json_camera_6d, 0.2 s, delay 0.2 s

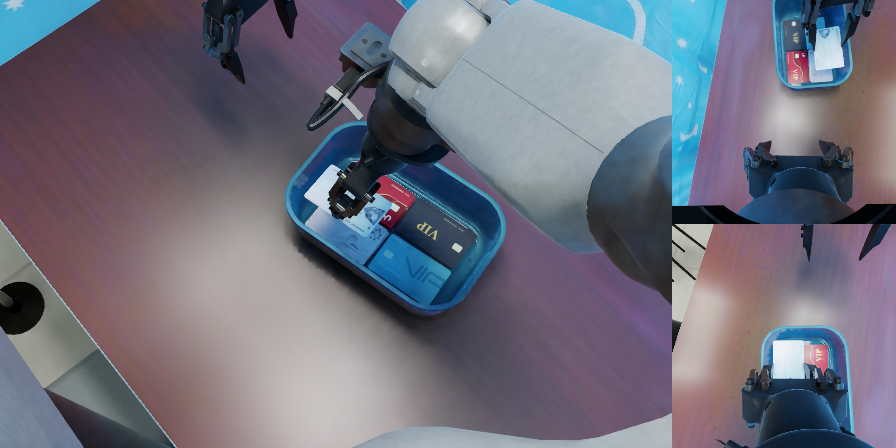R 16 -30 818, -25 32 91, 58 -70 40, 53. L -82 -196 863, 14 48 87, -64 71 -29, 83. Camera 846, 0 -38 -93
{"right": {"position": [0.016, -0.030, 0.818], "rotation": [-0.773, -0.634, 0.013, 0.585, -0.704, 0.403], "gripper": 0.053}, "left": {"position": [-0.082, -0.196, 0.863], "rotation": [0.755, 0.517, -0.404, -0.641, 0.712, -0.287], "gripper": 0.083}}

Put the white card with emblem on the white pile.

{"right": {"position": [0.015, -0.011, 0.860], "rotation": [-0.767, -0.641, 0.014, 0.592, -0.700, 0.399], "gripper": 0.042}, "left": {"position": [-0.082, -0.196, 0.863], "rotation": [0.754, 0.519, -0.404, -0.642, 0.711, -0.286], "gripper": 0.084}}
